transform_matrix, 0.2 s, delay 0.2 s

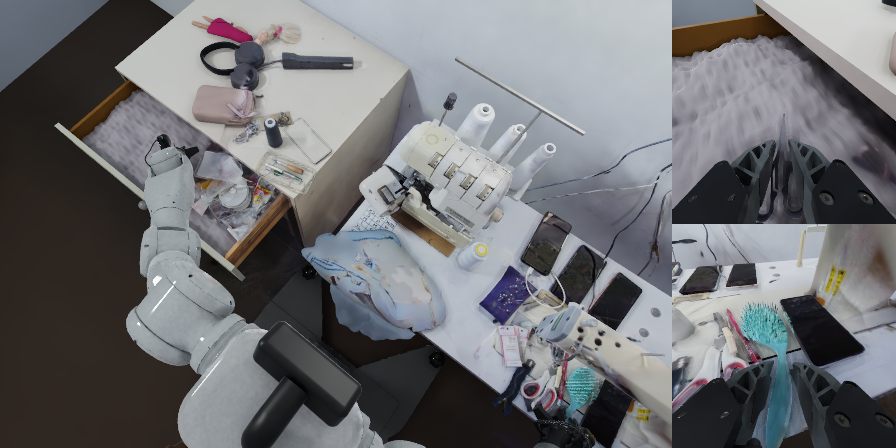R 317 -519 16, 73 -23 -64, -31 -95 0, 25. L 258 764 -130, 28 58 -77, 90 -44 0, 15. Camera 94 -16 1044, 24 19 -95, 62 -78 0
right matrix: 0.608 -0.308 0.732 0.317 -0.200 -0.951 -0.234 -0.519 0.768 -0.004 -0.640 0.016; gripper: 0.025
left matrix: 0.336 0.898 0.283 0.258 0.689 -0.439 0.576 0.764 0.642 0.001 -0.767 -0.130; gripper: 0.015

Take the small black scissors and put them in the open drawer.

right matrix: 0.610 -0.305 0.731 0.319 -0.196 -0.952 -0.233 -0.519 0.768 -0.001 -0.641 0.012; gripper: 0.024
left matrix: 0.335 0.898 0.285 0.261 0.687 -0.440 0.579 0.764 0.645 0.001 -0.764 -0.135; gripper: 0.000
